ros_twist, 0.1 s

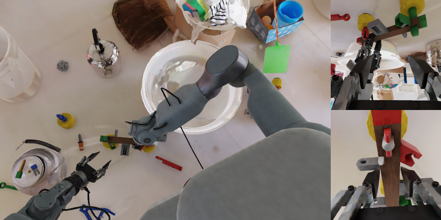R 355 109 107, 16 24 -96, -85 52 -1, 37. L 323 243 227, 38 -65 -66, 86 51 0, 59. Camera 110 68 1198, 28 -14 -95, -44 -90 0

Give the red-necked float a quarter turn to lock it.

right_twist: {linear: {x: -0.003, y: 0.002, z: 0.019}, angular: {x: 0.00, y: 0.00, z: 0.00}}
right_gripper: {position: 0.038}
left_twist: {linear: {x: 0.000, y: 0.000, z: 0.000}, angular: {x: 0.00, y: 0.00, z: 0.00}}
left_gripper: {position: 0.060}
